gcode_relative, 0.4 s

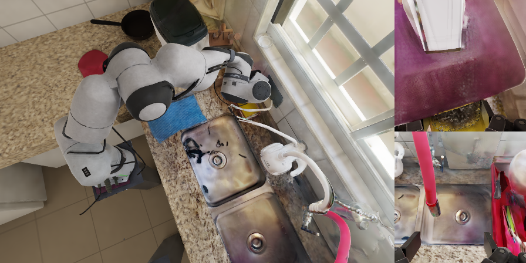R 355 -330 394, 49 2 -87, 1 -100 -2, 88. L 707 371 53, 21 39 -90, 96 -24 12, 69. Camera 296 9 978, 11 27 -95, 92 -39 0

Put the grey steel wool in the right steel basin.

T2 G91 G1 X-10.5 Y-13.2 Z30.7 A0.0 B0.0 C0.0 S30.1
